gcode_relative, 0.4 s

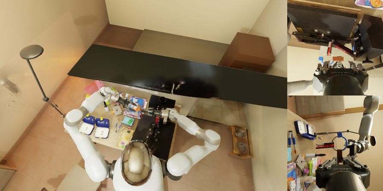R 499 -24 336, 22 98 -4, 10 2 99, 17. L 506 26 359, -25 -83 -50, 97 -22 -10, 55. Camera -101 -20 1455, 56 -2 -83, -2 -100 1

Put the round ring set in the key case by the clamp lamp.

T1 G91 G1 X0.0 Y0.0 Z0.0 A0.0 B0.0 C0.0 S0.8
T2 G91 G1 X-3.8 Y-13.3 Z-6.4 A0.0 B-0.4 C0.6 S56.1
